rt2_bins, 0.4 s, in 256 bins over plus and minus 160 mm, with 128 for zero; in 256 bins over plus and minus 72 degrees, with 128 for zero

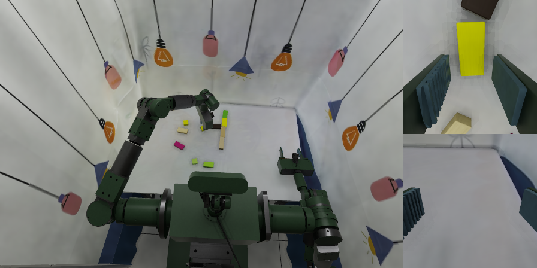R 397 -407 57, 93 -1 -37, -1 -100 0, 86. L 543 55 44, 0 0 -100, -92 -39 -1, 38. Camera -145 34 1211, 47 2 -88, 5 -100 0

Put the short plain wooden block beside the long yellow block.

0 128 128 128 128 128 128 1 111 206 127 128 129 81 128
